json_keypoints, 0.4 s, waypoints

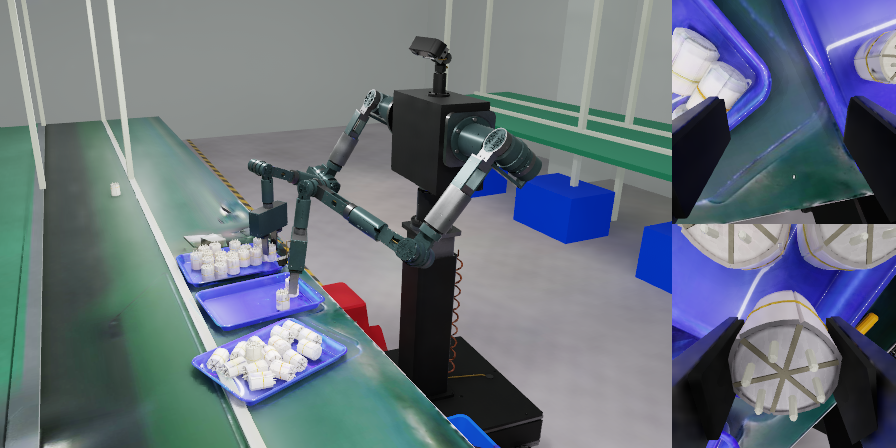R 481 -260 70, 0 -1 -100, -81 -58 1, 37. L 517 146 120, 17 6 -98, -29 -95 -10, 58. Camera 950 1675 884, -32 -88 -34, -94 35 0
{"right": {"points": [481.8, -259.5, 189.9, 504.2, -243.8, 69.7, 458.3, -276.8, 70.2]}, "left": {"points": [497.1, 139.5, 238.3, 505.7, 109.6, 116.1, 528.2, 183.4, 124.2]}}

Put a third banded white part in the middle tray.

{"right": {"points": [483.7, -152.9, 217.6, 503.4, -138.5, 97.7, 464.3, -166.9, 97.6]}, "left": {"points": [517.1, 250.6, 220.7, 488.1, 229.8, 99.8, 551.9, 273.3, 101.7]}}
